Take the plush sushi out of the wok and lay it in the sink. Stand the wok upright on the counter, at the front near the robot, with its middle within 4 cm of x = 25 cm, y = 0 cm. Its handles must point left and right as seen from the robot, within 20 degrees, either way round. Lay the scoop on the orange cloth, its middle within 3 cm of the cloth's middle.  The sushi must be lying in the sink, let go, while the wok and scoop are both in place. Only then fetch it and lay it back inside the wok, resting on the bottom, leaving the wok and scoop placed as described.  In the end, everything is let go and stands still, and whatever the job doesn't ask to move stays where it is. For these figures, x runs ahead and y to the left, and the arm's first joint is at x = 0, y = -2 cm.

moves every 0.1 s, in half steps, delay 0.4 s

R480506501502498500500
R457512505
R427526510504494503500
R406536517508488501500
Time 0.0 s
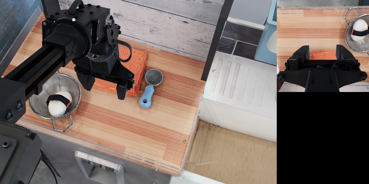C561 R484630326501600495406502534050

R405540513508486501500
R413540512506486501500
R440540508504490503500
R461540506502494502500
R481526503
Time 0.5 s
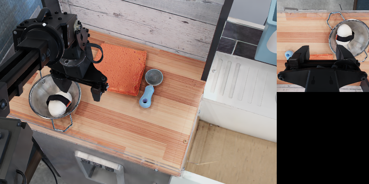C561 R472634327501600498405502532050

R490512500
R493506503
R495506505
R495506505
R493506503
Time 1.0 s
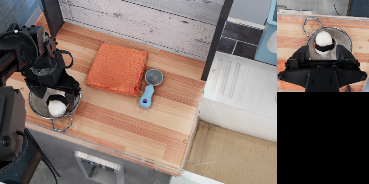C561 R462640329500600500404500527050

R495502503
hold
hold
hold
hold
R498512502
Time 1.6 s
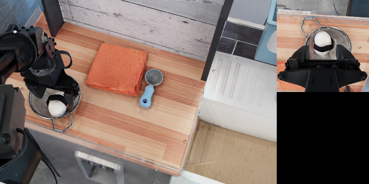C561 R461641329500600501404500527050

R495524503
R496532499
R497534495
R497528495
R496522497
R498510498
R499504496
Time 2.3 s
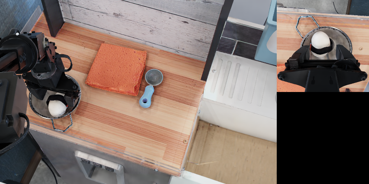C561 R460646330500600502404500527050

hold
hold
hold
hold
R500502500500500500460
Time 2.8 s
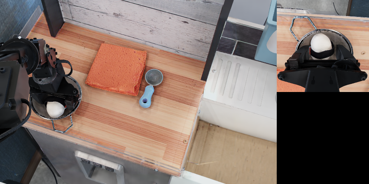C561 R460649330500600501404500527050

R500500500500500500460
R500500500500500500465
R500500500500500500465
R500500500500500500465
R507470505
R513440510
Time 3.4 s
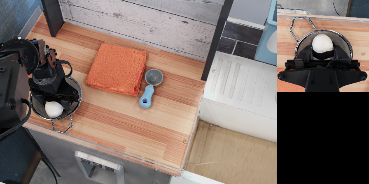C561 R460649330500600501404500527036

R543430497502502500490
R572434479502502498490
R608458471503508496490
R628482470503508496490
R641494470502512498490
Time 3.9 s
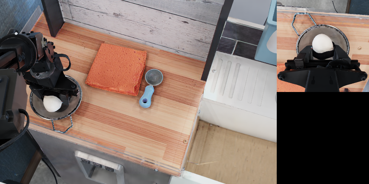C561 R460643331500600504403499525036

R646496473504514499490
R649496470505516497490
R649498470507514497490
R647498467509514497490
R646500465509514497490
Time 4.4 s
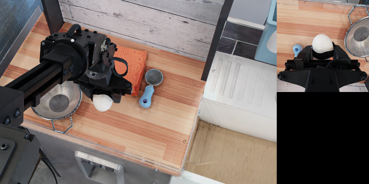C561 R487636326502600509403500524036

R644502465509512497490
R642506462508512499490
R615540468506510501490
R585576473502508502490
R535614485499504504490
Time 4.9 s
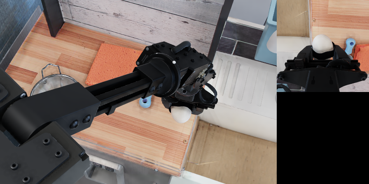C561 R520636321506599516404501529036

R503636496
R496626501
R499612504495500505490
R501582506
R499558506
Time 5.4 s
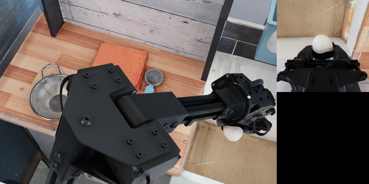C561 R542651318509597521406501534036

R501538504
R501526504
R503512505
R503502505
R503500505
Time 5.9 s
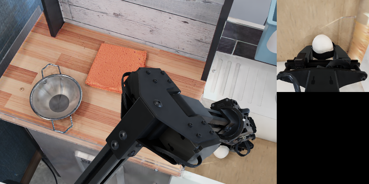C561 R541673317506598519407499536036

R504500503
R504498503
R506498503
R504498503
hold
hold
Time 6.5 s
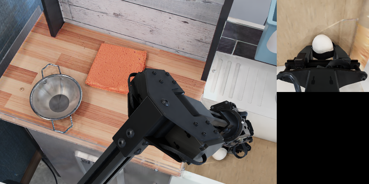C561 R541676318506598519407499536036

hold
R500500500500498498514
R500500500500500500514
R500500500500500500511
hold
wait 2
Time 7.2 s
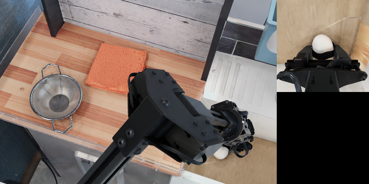C561 R542676318507598519406500534047

hold
R497474491
R497450481
R501410482
R502382486
R500364486
R500360490499502504500
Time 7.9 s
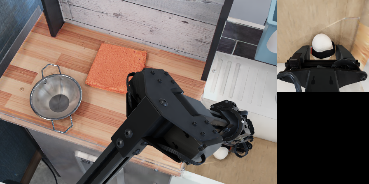C561 R541673318508598520406501534048

R458394507494502509500
R419432523490500513500
R386468540485494518500
R368490553482490521500
R368504553482490521500
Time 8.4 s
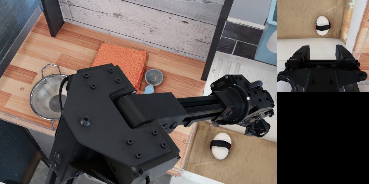C561 R541645317509597521407501536048

R375512548482490521500
R408522530485492516500
R441528515488494510500
R469522501490496509500
R489512494493498505500
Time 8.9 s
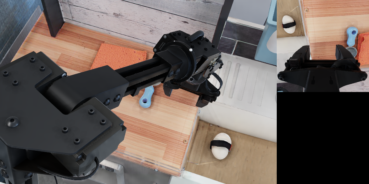C561 R513640331495599512408491537048

R495504493
R497502493
R497502493
R497502493
R497500493
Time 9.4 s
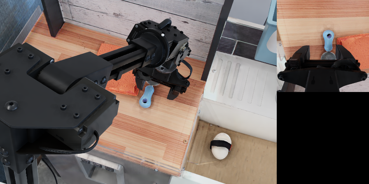C561 R506643334491599508407489534048

R497500493
R497500495
R497500495
R496500497
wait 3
R496510497
R495520495
R496526497
R499528504
R501526506
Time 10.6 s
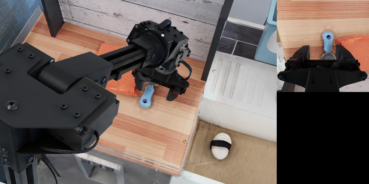C561 R506644333490599507407488534048

R504522511507500495500
R506512511507500495500
R506506511507500495500
R506502511507500495500
R506502511507500495500
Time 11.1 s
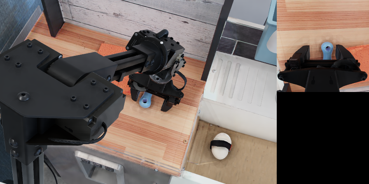C561 R504649330487599502407487535048

R506502511507500495500
R506502511507500495500
R505502509505500497500
R503500505
R503498505
hold
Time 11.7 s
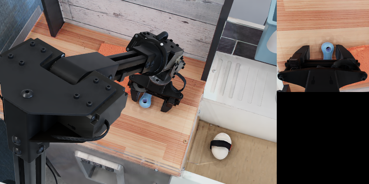C561 R504650331488599503407487535048

R502500502502500498460
R502500502502500498460
R500500500500500500466
R500500500500500500479
R500500498500500500479
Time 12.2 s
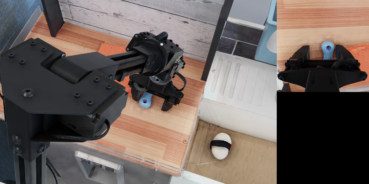C561 R504650331489599505407488535033

R500500500500500500479
R504470501
R508440501
R476442522
R440452543
R414484555495494503490
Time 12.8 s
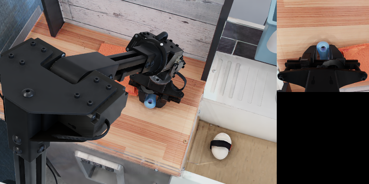C561 R504650332489599505407488535022

R409506558494492501490
R431522539494492501490
R452534521493494503490
R475534502494498501490
R489530494
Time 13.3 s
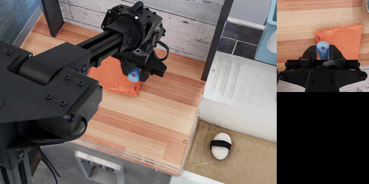C561 R495641342490599510408487537022

R497516495
R499506496
hold
hold
R500500498500502500528
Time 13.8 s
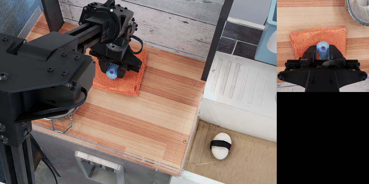C561 R486648345488599505407487534022

R500500500500502500528
R502502498500500500521
hold
hold
hold
